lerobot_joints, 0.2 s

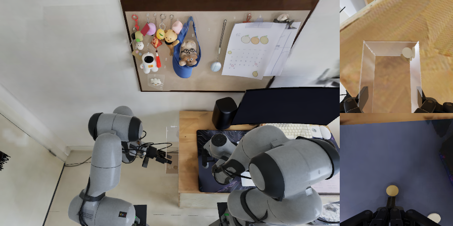R joints -10 -5 23 -173 -30 162 -42, 276 -247 15, 0 -18 -98, 100 -8 2, 2. L joints -11 52 5 -123 -79 101 -54, 351 40 -73, -30 -91 -29, 69 1 -72, 81. Camera -116 24 1159, 56 1 -83, -2 -100 -3
{"right_j1.pos": -9.9, "right_j2.pos": -5.4, "right_j3.pos": 23.5, "right_j4.pos": -172.7, "right_j5.pos": -30.3, "right_j6.pos": 162.5, "right_j7.pos": -42.3, "right_grip.pos": 2, "left_j1.pos": -11.1, "left_j2.pos": 51.6, "left_j3.pos": 5.4, "left_j4.pos": -122.6, "left_j5.pos": -78.7, "left_j6.pos": 101.1, "left_j7.pos": -54.3, "left_grip.pos": 91}

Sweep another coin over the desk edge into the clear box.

{"right_j1.pos": -10.4, "right_j2.pos": 0.0, "right_j3.pos": 25.7, "right_j4.pos": -168.2, "right_j5.pos": -32.9, "right_j6.pos": 161.2, "right_j7.pos": -37.6, "right_grip.pos": 3, "left_j1.pos": -11.1, "left_j2.pos": 51.6, "left_j3.pos": 5.4, "left_j4.pos": -122.6, "left_j5.pos": -78.7, "left_j6.pos": 101.1, "left_j7.pos": -54.3, "left_grip.pos": 47}
